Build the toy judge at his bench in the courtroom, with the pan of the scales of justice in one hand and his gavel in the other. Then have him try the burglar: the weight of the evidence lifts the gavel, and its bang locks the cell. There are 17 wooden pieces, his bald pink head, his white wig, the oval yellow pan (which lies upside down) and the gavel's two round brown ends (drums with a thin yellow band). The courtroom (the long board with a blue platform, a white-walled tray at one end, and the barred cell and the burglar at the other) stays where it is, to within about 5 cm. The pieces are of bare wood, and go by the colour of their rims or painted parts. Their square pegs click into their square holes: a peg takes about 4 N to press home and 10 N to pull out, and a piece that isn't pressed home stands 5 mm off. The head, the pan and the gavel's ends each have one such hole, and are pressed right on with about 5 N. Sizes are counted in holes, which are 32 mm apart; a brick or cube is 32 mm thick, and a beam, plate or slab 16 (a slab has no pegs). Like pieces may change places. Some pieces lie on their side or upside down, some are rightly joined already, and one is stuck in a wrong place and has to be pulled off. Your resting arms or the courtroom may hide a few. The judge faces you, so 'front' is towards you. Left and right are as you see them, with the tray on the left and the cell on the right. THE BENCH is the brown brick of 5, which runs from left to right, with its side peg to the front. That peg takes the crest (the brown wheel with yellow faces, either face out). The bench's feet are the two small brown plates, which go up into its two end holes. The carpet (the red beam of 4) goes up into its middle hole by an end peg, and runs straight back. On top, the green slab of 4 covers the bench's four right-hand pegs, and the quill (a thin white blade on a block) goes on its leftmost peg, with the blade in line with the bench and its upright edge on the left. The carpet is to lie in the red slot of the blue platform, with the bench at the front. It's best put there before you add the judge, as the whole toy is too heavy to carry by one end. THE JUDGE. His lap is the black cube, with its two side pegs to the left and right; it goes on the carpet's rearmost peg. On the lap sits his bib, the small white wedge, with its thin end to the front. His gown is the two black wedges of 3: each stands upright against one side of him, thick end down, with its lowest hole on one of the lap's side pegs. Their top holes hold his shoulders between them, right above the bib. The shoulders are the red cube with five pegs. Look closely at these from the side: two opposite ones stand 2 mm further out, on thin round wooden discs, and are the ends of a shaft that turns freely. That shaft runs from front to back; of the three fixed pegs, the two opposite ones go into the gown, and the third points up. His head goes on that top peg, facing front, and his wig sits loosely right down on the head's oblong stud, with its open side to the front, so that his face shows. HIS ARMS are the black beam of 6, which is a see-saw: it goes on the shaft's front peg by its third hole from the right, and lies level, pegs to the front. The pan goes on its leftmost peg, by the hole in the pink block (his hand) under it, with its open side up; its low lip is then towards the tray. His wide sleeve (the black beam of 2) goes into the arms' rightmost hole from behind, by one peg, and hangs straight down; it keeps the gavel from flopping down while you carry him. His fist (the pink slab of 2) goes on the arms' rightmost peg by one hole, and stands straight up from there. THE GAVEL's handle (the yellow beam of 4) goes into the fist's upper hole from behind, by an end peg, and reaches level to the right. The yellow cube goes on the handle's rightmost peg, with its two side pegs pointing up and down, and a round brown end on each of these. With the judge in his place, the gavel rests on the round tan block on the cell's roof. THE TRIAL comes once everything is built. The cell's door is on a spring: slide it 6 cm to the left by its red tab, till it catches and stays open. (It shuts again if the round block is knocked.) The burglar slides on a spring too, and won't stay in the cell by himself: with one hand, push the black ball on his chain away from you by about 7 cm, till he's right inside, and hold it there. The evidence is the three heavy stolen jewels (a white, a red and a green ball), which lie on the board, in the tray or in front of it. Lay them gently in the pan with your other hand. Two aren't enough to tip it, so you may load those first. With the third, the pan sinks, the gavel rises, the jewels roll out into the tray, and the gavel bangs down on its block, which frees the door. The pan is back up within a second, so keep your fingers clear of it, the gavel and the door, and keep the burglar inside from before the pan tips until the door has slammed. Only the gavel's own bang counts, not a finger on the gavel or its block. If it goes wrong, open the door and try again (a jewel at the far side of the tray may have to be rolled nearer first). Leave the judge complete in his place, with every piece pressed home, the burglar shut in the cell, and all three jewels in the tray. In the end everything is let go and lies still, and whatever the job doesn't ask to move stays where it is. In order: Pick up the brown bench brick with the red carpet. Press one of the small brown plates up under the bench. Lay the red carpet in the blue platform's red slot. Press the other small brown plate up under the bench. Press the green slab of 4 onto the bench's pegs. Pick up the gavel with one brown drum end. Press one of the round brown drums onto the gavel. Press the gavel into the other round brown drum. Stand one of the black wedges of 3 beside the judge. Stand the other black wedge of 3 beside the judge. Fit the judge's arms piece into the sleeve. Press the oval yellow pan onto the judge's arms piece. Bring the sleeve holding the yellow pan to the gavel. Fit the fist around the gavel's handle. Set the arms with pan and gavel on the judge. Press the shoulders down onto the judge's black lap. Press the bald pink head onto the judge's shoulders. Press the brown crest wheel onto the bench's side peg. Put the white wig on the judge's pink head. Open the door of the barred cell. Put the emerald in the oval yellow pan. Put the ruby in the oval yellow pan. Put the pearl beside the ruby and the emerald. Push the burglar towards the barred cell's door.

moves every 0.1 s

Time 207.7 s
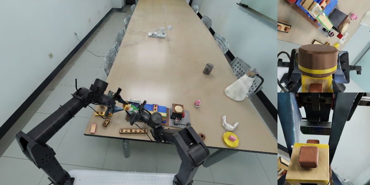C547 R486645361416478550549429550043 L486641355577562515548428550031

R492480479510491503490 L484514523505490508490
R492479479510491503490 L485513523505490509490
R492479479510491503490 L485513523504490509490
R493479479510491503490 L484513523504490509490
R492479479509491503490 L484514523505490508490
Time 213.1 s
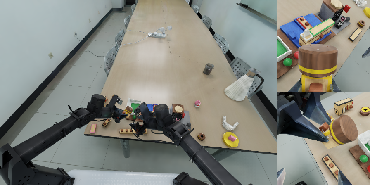C547 R498644335425553541558521579063 L486650349580550532549475417031

R497503503 L500500498522508505490
R500502501 L499499498522508505490
R500502500 L499499498522508505490
R501502500 L499499498521507505490
R501502500 L499499498520507504490
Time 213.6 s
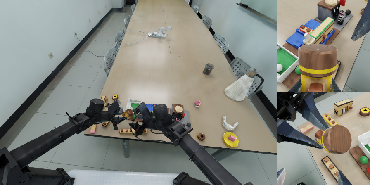C547 R497644335425552541558521579063 L485652347581546536537506407031

R501502501 L498499498520506504490
R501502500 L499498498520506505490
R500502500 L499498498520506505490
R500502500 L498499498519506505490
R501502500 L498500498519506505490
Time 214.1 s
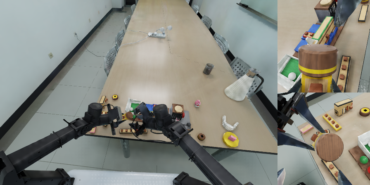C547 R497644335425552541558521579063 L484653345582542538525534409031

R501503500 L498499497520506505490
R501502501 L498499497520505505490
R501502501 L498498497520505505490
L499498498518504505490
L499498499516504504490
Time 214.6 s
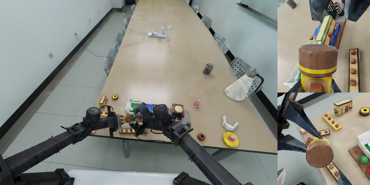C547 R497645335425552541558521579063 L484655343583538541512559420031

L499498499513503503490
L499498499511502503490
L499497501507500501490
L499497502504499500490
L500497502
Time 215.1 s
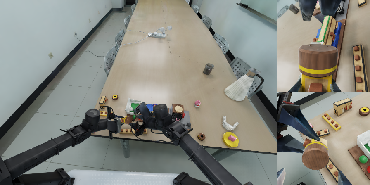C547 R497645336426553541558521578063 L483655342583537542507568427031

L500497502
L500497502
L500497501
L500497501
L500497502
L499498502
L499498502
L500497501
L500497501
L500497501
L500497501
L500498501
L500498502
L500497502
L500497501
L500497501
L500497502
L500497502
L500497501
L500497501
L500497502
L500497502
R495506502499501502500 L500497502
R490511505499502503500 L500497502
R491507505500502503500 L500497502
